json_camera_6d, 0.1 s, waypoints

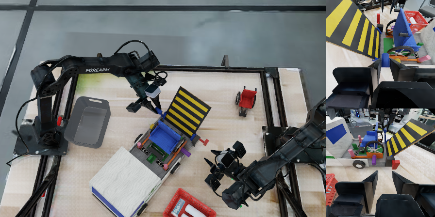R 170 173 929, -60 -30 74, 67 -70 25, 34. L -24 4 993, 51 75 42, -63 66 -40, 18. Camera 1013, -1 -42 -91
{"right": {"position": [0.170, 0.173, 0.929], "rotation": [-0.446, -0.646, -0.619, 0.666, -0.702, 0.253], "gripper": 0.034}, "left": {"position": [-0.024, 0.004, 0.993], "rotation": [0.579, 0.060, -0.813, -0.633, 0.662, -0.402], "gripper": 0.018}}

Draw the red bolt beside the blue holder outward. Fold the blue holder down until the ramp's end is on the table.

{"right": {"position": [0.112, 0.168, 0.927], "rotation": [-0.635, -0.712, -0.299, 0.650, -0.702, 0.291], "gripper": 0.034}, "left": {"position": [-0.007, -0.016, 1.005], "rotation": [0.592, 0.043, -0.805, -0.631, 0.646, -0.430], "gripper": 0.017}}
